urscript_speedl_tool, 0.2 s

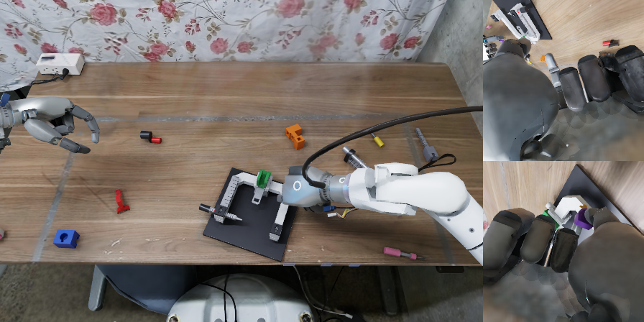R 136 762 381, 15 91 38, 87 6 -49, 7, tips -45 -146 234, -45 -161 234, -18 -133 140, 0 -134 138, 15 -145 126. L -325 612 441, 58 72 -36, 14 35 93, 26, tips -61 146 218, -61 181 219, -27 150 121, -12 153 121, 8 162 108. Camera 866, 0 84 55, 100 0 0

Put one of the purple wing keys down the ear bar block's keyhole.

speedl(in_tool([-0.065, -0.121, -0.043, 0.00, -0.49, -0.03]), a=5) # right
rq_move(255) # right
set_thumb([0.000, 0.000, 0.000]) # right
set_index([0.000, 0.000, 0.000]) # right
set_middle([0.000, 0.000, 0.000]) # right
set_ring([0.000, 0.000, 0.000]) # right
set_little([0.000, 0.000, 0.000]) # right
speedl(in_tool([0.000, 0.000, 0.000, 0.00, 0.00, 0.00]), a=5) # left
rq_move(177) # left
set_thumb([0.000, 0.000, 0.000]) # left
set_index([0.000, 0.000, 0.000]) # left
set_middle([0.000, 0.000, 0.000]) # left
set_ring([0.000, 0.000, 0.000]) # left
set_little([0.000, 0.000, 0.000]) # left
